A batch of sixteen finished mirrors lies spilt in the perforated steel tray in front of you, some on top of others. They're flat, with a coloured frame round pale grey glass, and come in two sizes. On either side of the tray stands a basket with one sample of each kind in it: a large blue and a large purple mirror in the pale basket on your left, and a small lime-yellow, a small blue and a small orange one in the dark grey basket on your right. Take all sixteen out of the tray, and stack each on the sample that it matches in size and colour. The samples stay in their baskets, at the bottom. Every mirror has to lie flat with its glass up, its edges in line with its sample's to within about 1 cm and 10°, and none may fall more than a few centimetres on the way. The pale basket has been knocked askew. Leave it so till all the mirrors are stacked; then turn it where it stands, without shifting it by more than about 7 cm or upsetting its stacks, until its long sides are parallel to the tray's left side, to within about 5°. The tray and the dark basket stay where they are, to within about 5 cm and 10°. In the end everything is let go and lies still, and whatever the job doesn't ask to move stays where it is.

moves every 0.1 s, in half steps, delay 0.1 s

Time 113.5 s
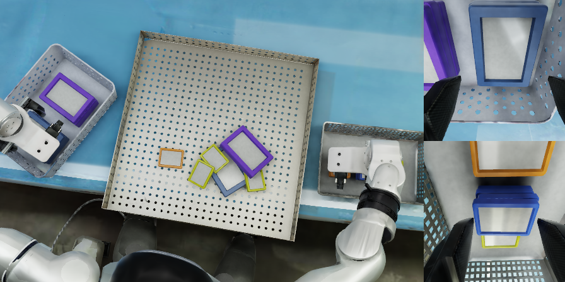C579 R584735279520598499515498599059e554670240 L407724300488599511439502421078e411657254

R502500499500502500508
hold
hold
hold
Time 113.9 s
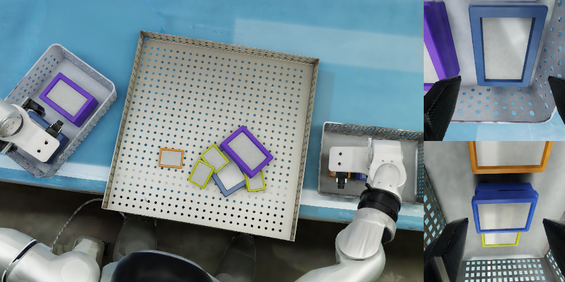C579 R585735279521598499516498599067e554670240 L407724300488599511439502421078e411657254

R498492501
R498482501
R498466501
R501454502
R499452502
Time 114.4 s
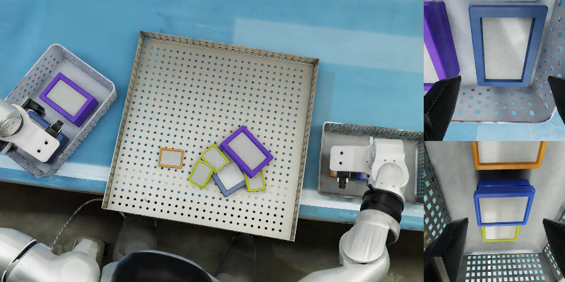C579 R585730279520598499516498599067e555667239 L407724300488599511439502421078e411657254

R498456501
R498472501
R498488501
R499496502
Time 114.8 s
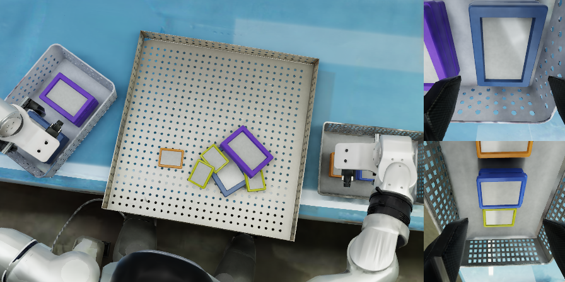C579 R584725278520598498516499599067e556664237 L407724300488599511439502421078e411657254

R501496504
R501494504
R501494504
R499496502
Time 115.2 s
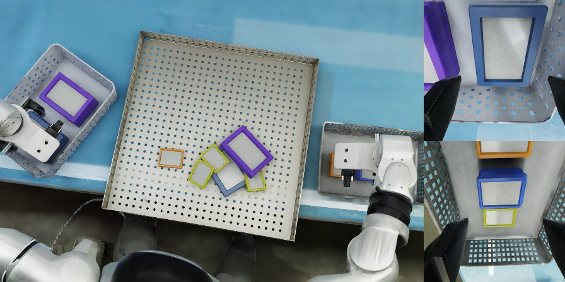C579 R584724279520598498516498599067e556664237 L407724300488599511439502421078e411657254

hold
hold
hold
hold
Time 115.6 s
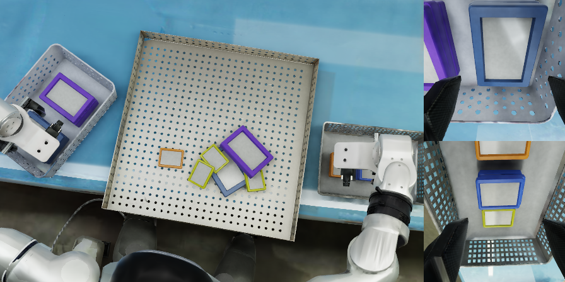C579 R584724279520598499516498599067e556663237 L407724300488599511439502421078e411657254

R480496512499488502500
R456494522497476505500
R437494529497468505500
R427494530495464505500
R423494529495462505500
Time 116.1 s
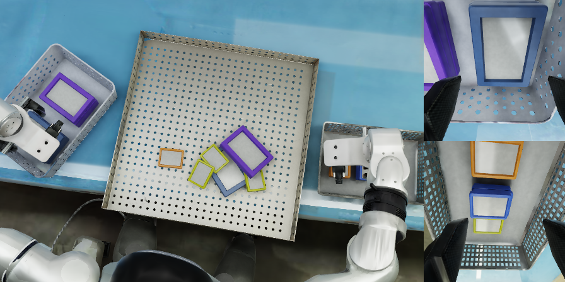C579 R576723283517598501501499600067e555662239 L407724300488599511439502421078e411657254

R423496529495462505500
R422498527495464505500
R422498525495464505500
R421500523497466505500
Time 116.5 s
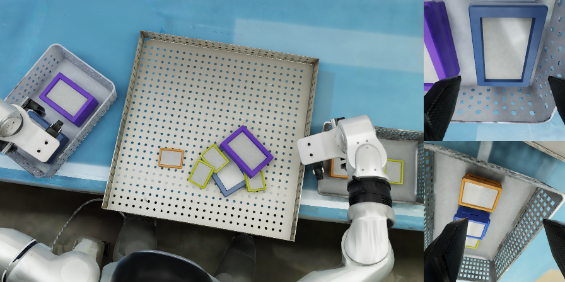C579 R562722288514599501480501598067e553661242 L407724300488599511439502421078e411657254

R421504521497464505500
R420508519497464503500
R420510517497464503500
R421512515499466502505
